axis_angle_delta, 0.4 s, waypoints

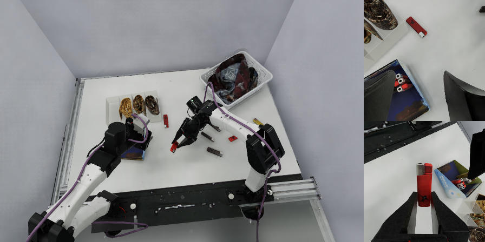R 229 0 148, -15 64 -76, 58 68 46, 23. L 275 134 183, 69 -56 -45, -65 -76 -5, 66. Camera -128 -1 987, 48 -3 -87, -9 -100 -2

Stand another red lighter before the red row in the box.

right position: 4.5 1.2 4.2; rotation: 0.27 0.68 -0.68 27.0; gripper: 1.2
left position: -3.7 -7.5 6.5; rotation: -0.05 -0.53 -0.84 32.4; gripper: 6.6
